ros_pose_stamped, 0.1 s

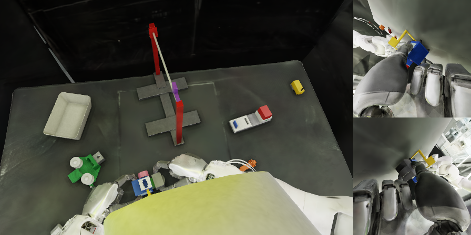R 305 61 28, -15 71 -69, -98 -21 -1, 41, tips -53 -71 200, -49 -122 200, -27 -77 97, -7 -79 92, 11 -86 82. L 289 144 31, 15 -69 -71, 98 21 0, 41, tips -51 69 197, -52 123 197, -27 78 98, -5 80 94, 13 86 84. Camera 171 32 800, 41 -7 -91, -17 -99 0
right_pose: {position: {x: 0.3053, y: 0.0610, z: 0.0285}, orientation: {x: -0.716, y: 0.577, z: 0.303, w: 0.250}}
right_gripper: {position: 0.0409}
right_thumb: {thumb_x: -0.0528, thumb_y: -0.0706, thumb_z: 0.2000}
right_index: {index_x: -0.0495, index_y: -0.1218, index_z: 0.1998}
right_middle: {middle_x: -0.0272, middle_y: -0.0769, middle_z: 0.0967}
right_ring: {ring_x: -0.0074, ring_y: -0.0792, ring_z: 0.0916}
right_little: {little_x: 0.0113, little_y: -0.0863, little_z: 0.0815}
left_pose: {position: {x: 0.2885, y: 0.1438, z: 0.0307}, orientation: {x: 0.582, y: 0.717, z: -0.241, w: 0.298}}
left_gripper: {position: 0.0414}
left_thumb: {thumb_x: -0.0513, thumb_y: 0.0685, thumb_z: 0.1969}
left_index: {index_x: -0.0521, index_y: 0.1226, index_z: 0.1973}
left_middle: {middle_x: -0.0266, middle_y: 0.0779, middle_z: 0.0985}
left_ring: {ring_x: -0.0055, ring_y: 0.0795, ring_z: 0.0935}
left_little: {little_x: 0.0125, little_y: 0.0855, little_z: 0.0841}

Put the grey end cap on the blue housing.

right_pose: {position: {x: 0.3052, y: 0.0639, z: 0.0284}, orientation: {x: -0.716, y: 0.576, z: 0.304, w: 0.251}}
right_gripper: {position: 0.0000}
right_ring: {ring_x: -0.0075, ring_y: -0.0792, ring_z: 0.0915}
left_gripper: {position: 0.0000}
left_thumb: {thumb_x: -0.0513, thumb_y: 0.0684, thumb_z: 0.1969}
left_index: {index_x: -0.0520, index_y: 0.1224, index_z: 0.1973}
left_ring: {ring_x: -0.0054, ring_y: 0.0795, ring_z: 0.0936}
